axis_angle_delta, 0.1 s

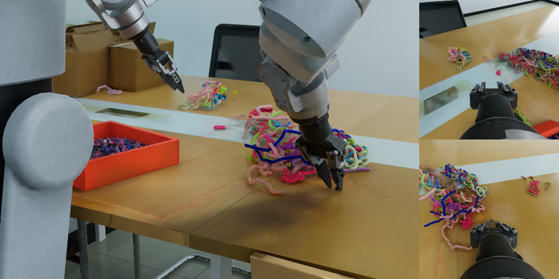R 448 -345 13, 50 -5 -87, -9 -100 0, 21. L 611 180 107, 53 -21 -82, -37 -93 0, 41. Camera -579 -872 416, 75 60 -27, 62 -78 -1

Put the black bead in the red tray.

right position: 0.0 0.1 -0.4; rotation: 0.14 -0.52 0.84 0.1; gripper: 2.0
left rotation: -0.03 0.89 -0.46 0.1; gripper: 4.2
